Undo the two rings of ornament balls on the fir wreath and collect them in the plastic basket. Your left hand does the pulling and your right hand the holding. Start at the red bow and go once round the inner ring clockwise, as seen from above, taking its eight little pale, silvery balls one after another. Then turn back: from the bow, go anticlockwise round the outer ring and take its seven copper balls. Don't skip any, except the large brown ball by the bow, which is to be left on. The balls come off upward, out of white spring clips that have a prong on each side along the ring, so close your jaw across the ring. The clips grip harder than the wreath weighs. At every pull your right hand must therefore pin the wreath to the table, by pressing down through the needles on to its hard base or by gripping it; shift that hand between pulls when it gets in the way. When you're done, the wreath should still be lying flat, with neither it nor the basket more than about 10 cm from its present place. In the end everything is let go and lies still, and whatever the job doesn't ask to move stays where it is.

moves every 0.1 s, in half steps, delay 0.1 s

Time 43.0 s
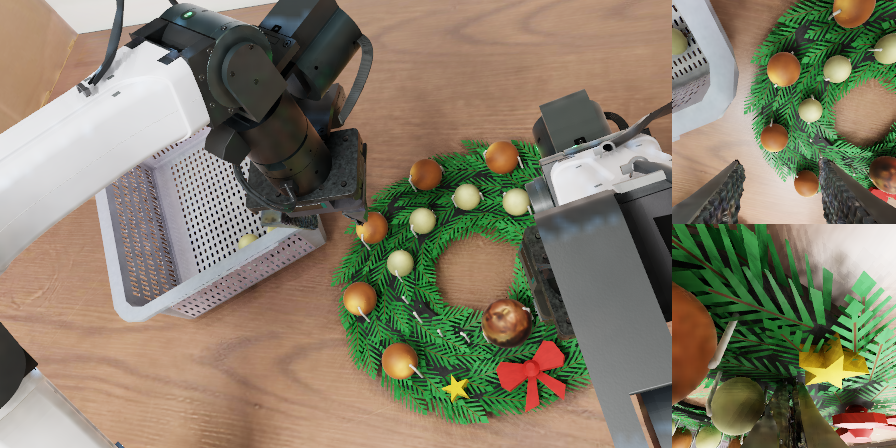C552 R483669323464593503515510402000 L442640344495600506599505491044

R510528481492500494500 L537594489497514513500
R510528481492500494500 L514604489495512515500
R510526481492500494500 L497604486493510516500
R510526481492500494500 L491592488493510516500
R510528481492500494500 L489580488493508516500
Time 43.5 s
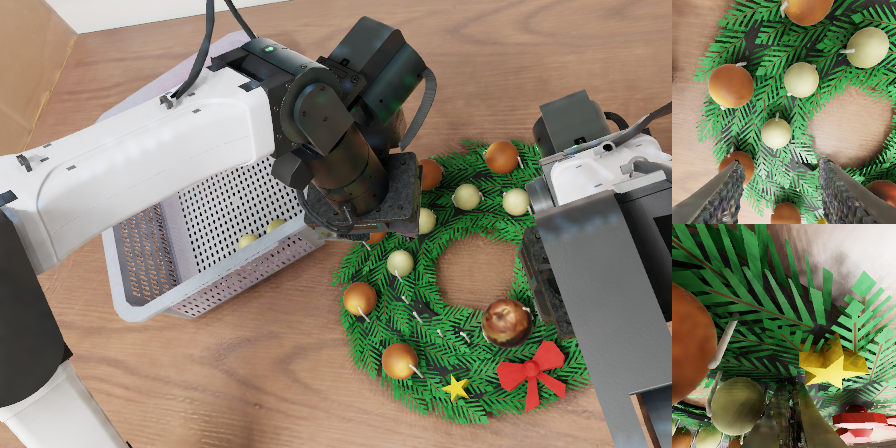C552 R483669323464593503515510402000 L450652345497600508599505484044

R510528481492500494500 L487574489495506514500
R510526481492500494500 L485568487495504514500
R510526481492500494500 L484562485495504514500
R510528481492500494500 L485556487495504514500
R510528481492500494500 L485556487495504514500
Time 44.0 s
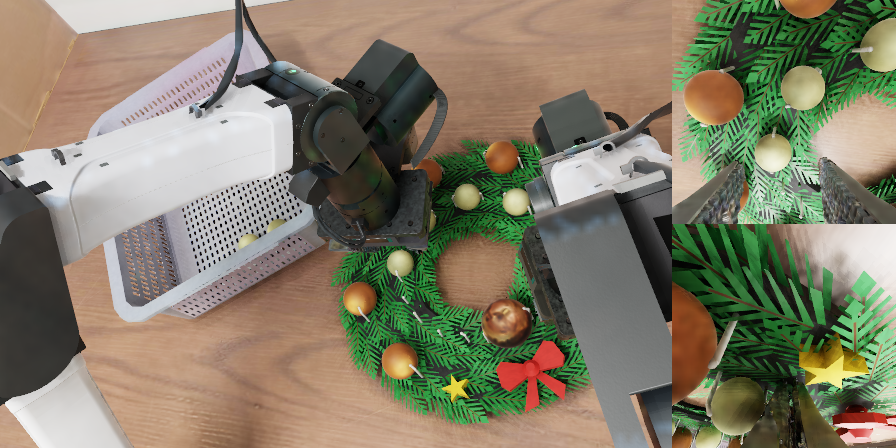C552 R483669323464593503515510402000 L450659345496600508598505482044

R510526481492500494500 L485556487495502514500
R510526481492500494500 L483558488495502514500
R510528481492500494500 L483556488495502514500
R510528481492500494500 L483550488495502514500
R510526481492500494500 L482544486495502514500
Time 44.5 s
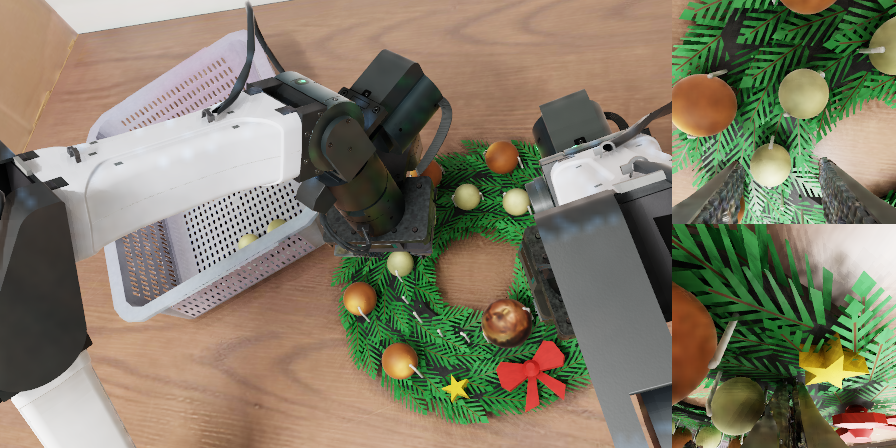C552 R483669323464593503515510402000 L450662345496600508598505481044

R510526481492500494500 L483542488495502514500
R510528481492500494500 L483542488495502514500
R510528481492500494500 L483540488497502513500
R510526481492500494500 L483540488496502511500
R510528481492500494500 L487532487496502511500
R510528481492500494500 L494518493497502507500
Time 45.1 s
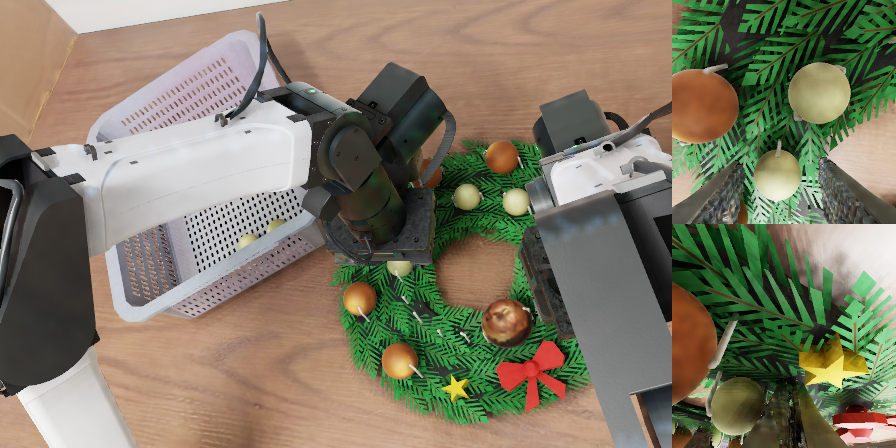C552 R483669323464593503515510402000 L448666344492600506598509481044

R510526481492500494500 L500506498
R510528481492500494500
R510528481492500494500
R510528481492500494500
R510526481492500494500
R510528481492500494500 L501498498500500500495
R510526481492500494500 L501496498500500500495
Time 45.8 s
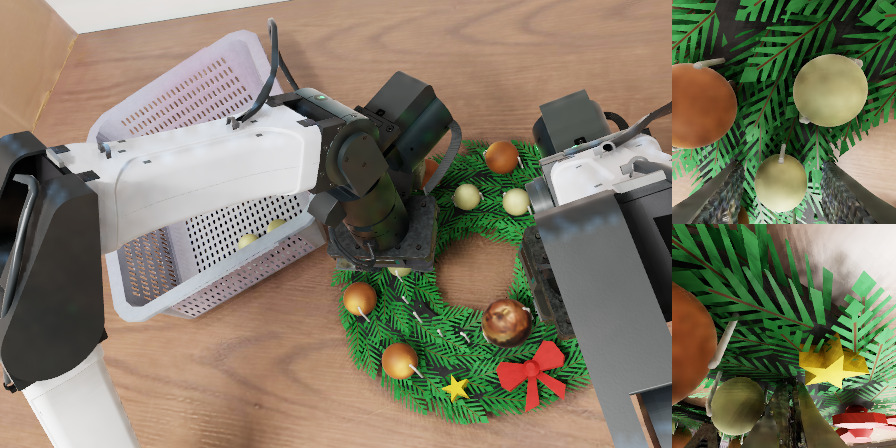C552 R483669323464593503515510402000 L448668344490599506597511480042

R510528481492500494500 L501496498500500500490
R510528481492500494500 L500498500500500500490
R510526481492500494500 L498498500500498500490
R510526481492500494500 L500496500500498498490
R510526481492500494500 L504490501499498496490
